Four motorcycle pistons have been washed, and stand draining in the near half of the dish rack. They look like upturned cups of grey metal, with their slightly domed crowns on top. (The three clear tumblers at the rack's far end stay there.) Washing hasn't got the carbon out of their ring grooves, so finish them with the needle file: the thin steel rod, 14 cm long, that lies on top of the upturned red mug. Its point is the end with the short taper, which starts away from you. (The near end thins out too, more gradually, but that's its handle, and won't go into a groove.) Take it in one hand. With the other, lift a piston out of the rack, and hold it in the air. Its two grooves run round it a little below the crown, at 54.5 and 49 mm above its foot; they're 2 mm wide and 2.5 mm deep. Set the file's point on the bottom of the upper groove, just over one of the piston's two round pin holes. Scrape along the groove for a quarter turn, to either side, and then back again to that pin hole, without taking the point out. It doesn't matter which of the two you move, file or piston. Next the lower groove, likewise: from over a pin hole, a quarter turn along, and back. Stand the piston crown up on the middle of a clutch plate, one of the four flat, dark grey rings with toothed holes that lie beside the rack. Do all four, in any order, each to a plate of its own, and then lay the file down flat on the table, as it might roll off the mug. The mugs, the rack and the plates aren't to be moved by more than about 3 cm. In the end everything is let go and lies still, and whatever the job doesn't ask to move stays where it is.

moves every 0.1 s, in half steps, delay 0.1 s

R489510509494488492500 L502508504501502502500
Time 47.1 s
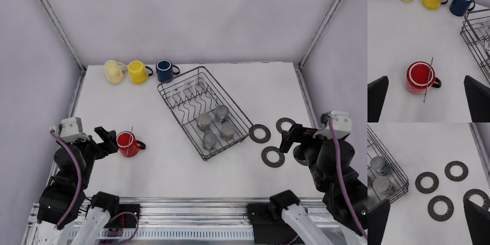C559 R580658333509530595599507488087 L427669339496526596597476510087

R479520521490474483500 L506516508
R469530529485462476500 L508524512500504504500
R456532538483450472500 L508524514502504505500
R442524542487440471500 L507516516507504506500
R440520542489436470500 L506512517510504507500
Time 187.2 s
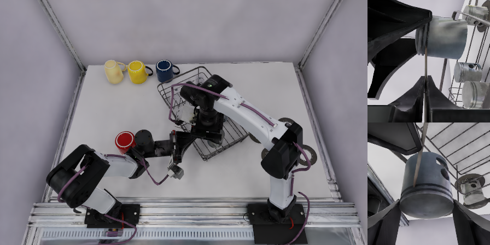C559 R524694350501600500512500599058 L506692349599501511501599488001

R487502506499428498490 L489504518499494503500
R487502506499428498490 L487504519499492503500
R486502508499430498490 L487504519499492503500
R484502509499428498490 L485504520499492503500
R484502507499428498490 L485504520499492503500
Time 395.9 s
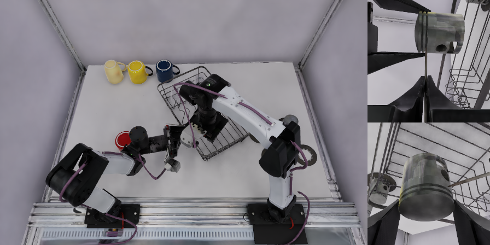C559 R519695360501600500418501557059 L500693357598501520502599487002

R510500517500488500490 L486500517500494500500
R508500512500490500490 L489500514
R504500509501492502490 L492500510
R503500507501494502490 L493500508
R503500503501506502490 L496498506503498501500
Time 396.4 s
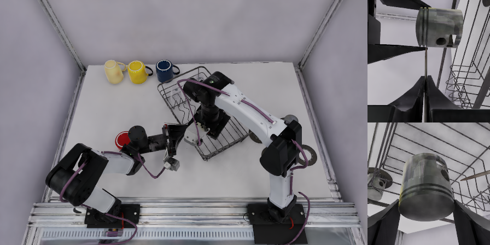C559 R521695362501600500416501553059 L499693358598501522502599487002

R506500499501518502490 L499496503508498503500
R503500497501518502490 L502498499508500503499
R499500494501514502490 L504498498505500502500
R498500495501508502490
R497500497
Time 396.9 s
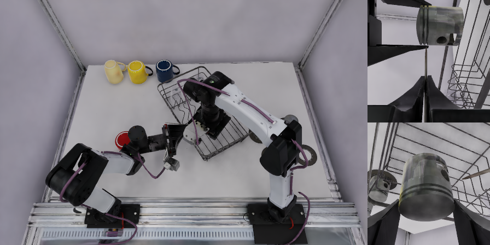C559 R522695362501600500419501559059 L499693358598501522502599489002

hold
hold
R492500493
R484500485
R484500485
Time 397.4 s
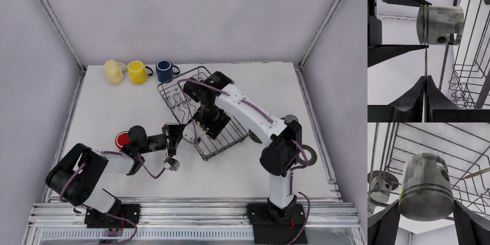C559 R521695362501600500420501560059 L499692358598501522501599490002

R487500486502502499490 L502500499
R491500489 L505498496498502501500
R493500490 L506498495
R493500490500504500490 L506498495
R494500492 L505498498
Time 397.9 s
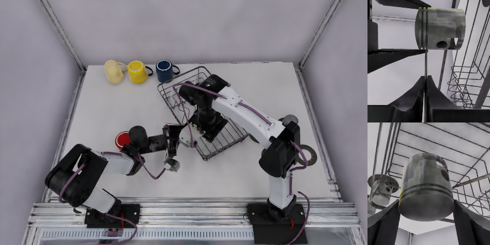C559 R519695359501600500421501561059 L499693357598502521501599489002

R497500493 L504498498
R498500495 L501496502499500498500
R498500495 L501498502497500497500
R498500495 L501500502492500497500
R496500495 L500500500488500497499
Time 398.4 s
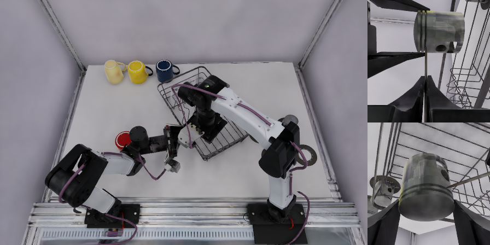C559 R518695359501600501422501562059 L500693357598502520500599489002

R498500496 L501502502485500496499
R496500495 L501502502482500495499
R496500495 L502502499482500495499
R496500495 L500502500482500495500
R496500495 L500500500485500496499
